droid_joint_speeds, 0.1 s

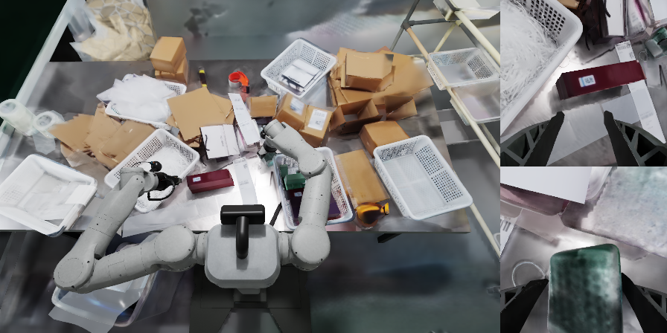R joints -3 -75 -34 -49 95 50 15, 579 -101 56, 16 13 -98, 63 -78 0, 80. L joints 7 19 -4 -127 -130 55 23, 331 310 241, 39 -32 -86, -6 -94 32, 46. Camera -160 -40 1326, 46 2 -89, 0 -100 -2

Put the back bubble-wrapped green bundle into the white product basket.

[-0.06, -0.05, -0.01, 0.10, -0.01, -0.04, 0.02, 0.08, 0.00, 0.00, 0.00, 0.00, 0.00, 0.00, 0.00, 0.44]
